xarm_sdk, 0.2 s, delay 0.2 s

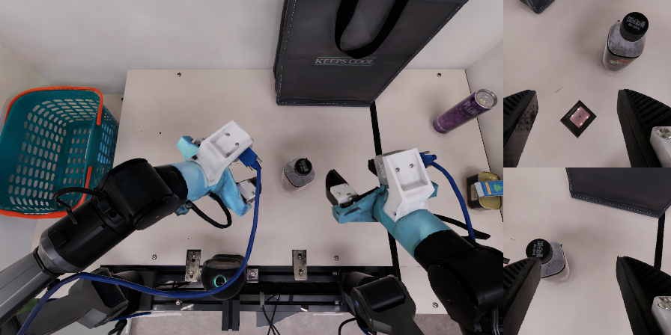R 236 -216 395, 68 20 -70, 27 -96 0, 67. L 250 3 377, 36 -41 -84, -75 -66 0, 70. Camera 112 -27 863, 27 1 -96, 0 -100 -1
right.set_servo_cartesian([236.3, -216.4, 394.6, -179.8, -45.4, 15.7])
right.set_gripper_position(606)
left.set_servo_cartesian([249.6, 2.8, 377.3, 180.0, -33.2, -48.4])
left.set_gripper_position(631)

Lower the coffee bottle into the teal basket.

right.set_servo_cartesian([229.8, -266.1, 431.0, -179.8, -46.0, 4.4])
right.set_gripper_position(616)
left.set_servo_cartesian([250.1, -36.1, 378.7, 180.1, -31.6, -52.3])
left.set_gripper_position(635)
